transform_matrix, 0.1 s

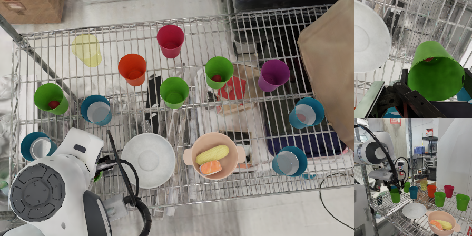R 620 199 105, 18 8 -98, -30 95 3, 74. Camera 531 -2 855, 25 -2 -97, -8 -100 0
matrix: -0.936 -0.299 0.185 0.620 -0.288 0.954 0.084 0.199 -0.201 0.025 -0.979 0.105; gripper: 0.074

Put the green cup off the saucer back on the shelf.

matrix: -0.928 -0.329 0.176 0.608 -0.323 0.944 0.064 0.213 -0.188 0.003 -0.982 0.114; gripper: 0.034
